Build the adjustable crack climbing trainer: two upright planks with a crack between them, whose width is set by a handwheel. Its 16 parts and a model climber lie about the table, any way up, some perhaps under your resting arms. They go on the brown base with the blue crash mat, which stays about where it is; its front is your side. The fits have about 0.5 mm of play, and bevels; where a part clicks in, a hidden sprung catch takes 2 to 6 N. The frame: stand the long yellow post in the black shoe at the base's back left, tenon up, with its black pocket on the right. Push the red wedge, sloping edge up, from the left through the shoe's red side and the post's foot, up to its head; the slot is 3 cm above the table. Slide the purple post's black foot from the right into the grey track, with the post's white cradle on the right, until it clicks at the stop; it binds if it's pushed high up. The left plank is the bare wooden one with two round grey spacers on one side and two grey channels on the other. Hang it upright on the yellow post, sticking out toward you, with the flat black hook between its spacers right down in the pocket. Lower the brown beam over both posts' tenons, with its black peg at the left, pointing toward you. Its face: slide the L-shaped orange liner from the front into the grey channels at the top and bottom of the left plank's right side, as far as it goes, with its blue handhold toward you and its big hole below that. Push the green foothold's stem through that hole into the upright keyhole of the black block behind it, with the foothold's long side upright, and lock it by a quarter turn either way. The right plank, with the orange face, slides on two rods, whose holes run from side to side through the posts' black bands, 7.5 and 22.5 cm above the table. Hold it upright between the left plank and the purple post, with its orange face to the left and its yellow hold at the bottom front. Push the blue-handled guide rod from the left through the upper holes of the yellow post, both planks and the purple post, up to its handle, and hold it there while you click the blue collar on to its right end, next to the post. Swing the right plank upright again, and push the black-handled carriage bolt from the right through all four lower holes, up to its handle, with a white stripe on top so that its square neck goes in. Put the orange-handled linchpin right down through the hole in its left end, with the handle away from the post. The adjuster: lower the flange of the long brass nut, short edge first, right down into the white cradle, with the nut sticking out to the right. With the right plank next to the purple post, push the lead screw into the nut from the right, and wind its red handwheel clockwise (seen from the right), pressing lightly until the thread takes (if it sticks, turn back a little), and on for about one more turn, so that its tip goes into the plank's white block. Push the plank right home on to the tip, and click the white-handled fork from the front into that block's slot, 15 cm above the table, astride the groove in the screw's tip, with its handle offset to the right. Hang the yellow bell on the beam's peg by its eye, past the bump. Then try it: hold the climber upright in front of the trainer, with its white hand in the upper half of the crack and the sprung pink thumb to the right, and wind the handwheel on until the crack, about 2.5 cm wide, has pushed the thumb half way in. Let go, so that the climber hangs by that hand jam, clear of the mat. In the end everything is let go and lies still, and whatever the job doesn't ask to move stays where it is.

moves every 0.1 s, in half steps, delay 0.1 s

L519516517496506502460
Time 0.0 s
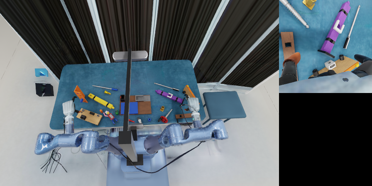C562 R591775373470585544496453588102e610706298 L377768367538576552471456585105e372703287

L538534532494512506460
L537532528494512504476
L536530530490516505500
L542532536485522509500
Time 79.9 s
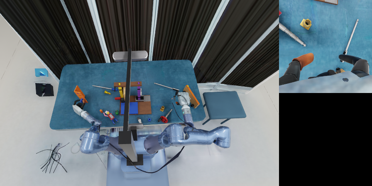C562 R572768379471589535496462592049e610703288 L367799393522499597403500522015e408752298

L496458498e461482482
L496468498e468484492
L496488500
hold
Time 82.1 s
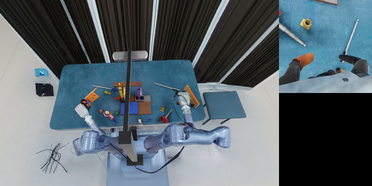C562 R572768379471589535496462592049e610703288 L392775377527532591436435542015e400749288

L539484478498508538490
L541484480498508536490
L541484480500508536490
L541484480500508536490
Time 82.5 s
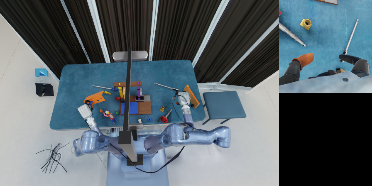C562 R572768379471589535496462592049e610703288 L401772374522540589458421546015e400749288

L541484480500508536490
L541486482500510536490
L539486482502510538490
L541488482502510538490
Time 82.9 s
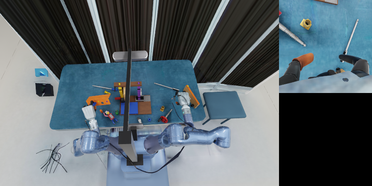C562 R572768379471589535496462592049e610703288 L409770370515546587484414548015e400749287

L543488484502510536490e495496486
L543490484502512536490e495496484
L539492484502510536490
L541494486504510536490
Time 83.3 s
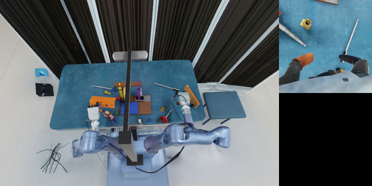C562 R572768379471589535496462592049e610703288 L418768367508548587511413547015e398748286

L543494486504512536490
L545494486506512536490
L545496486506512536490e490494491
L547500487506512536490e492494492
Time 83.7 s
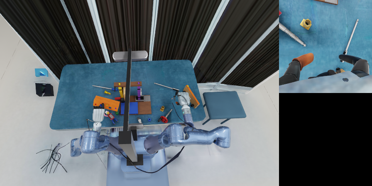C562 R572768379471589535496462592049e610703288 L427767364503546589538417542015e396746287

L541500486506510536490
L545500486508510534490
L547502489508512534490
L549504489510512535490
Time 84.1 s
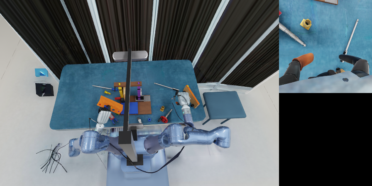C562 R572768379471589535496462592049e610703288 L436767361497541591561428534015e394745288

L547504489510510535490
L549508489510510535490
L547508489512510535490
L547508491514510535490
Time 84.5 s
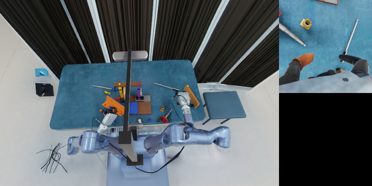C562 R572768379471589535496462592049e610703288 L445769359493532594579444524015e393743290

L547510491514510533490
L546512493514510533490
L546512493514508533490
L544512494516508533490
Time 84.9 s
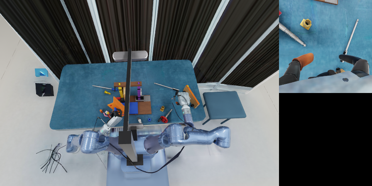C562 R572768379471589535496462592049e610703288 L454771358492520598592464515015e392742293

L542512494514508531490
L526508497509504519490
L522504501509504517490
L522504503511504521490
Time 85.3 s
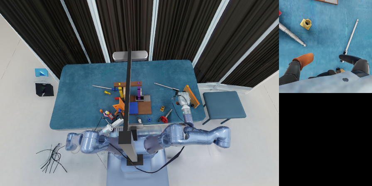C562 R572768379471589535496462592049e610703288 L460773357494510599597479509015e391741296

L522506503509504519490
L514504503507502512490
L510502507505502510490
L509500511505502512490
